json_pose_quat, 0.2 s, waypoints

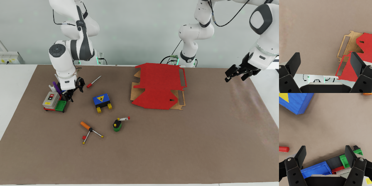R 479 -378 81, 0 -2 -100, 84 -54 0, 81. L 546 439 313, -9 -8 -99, 15 -99 6, 88. Camera 1059 -56 891, -60 5 -80, 3 100 4
{"right": {"position": [0.479, -0.378, 0.081], "rotation": [0.006, 0.877, 0.481, -0.005], "gripper": 0.081}, "left": {"position": [0.546, 0.439, 0.313], "rotation": [0.035, 0.996, 0.075, -0.045], "gripper": 0.088}}

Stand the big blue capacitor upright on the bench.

{"right": {"position": [0.479, -0.341, 0.079], "rotation": [0.000, 0.811, 0.584, -0.001]}}
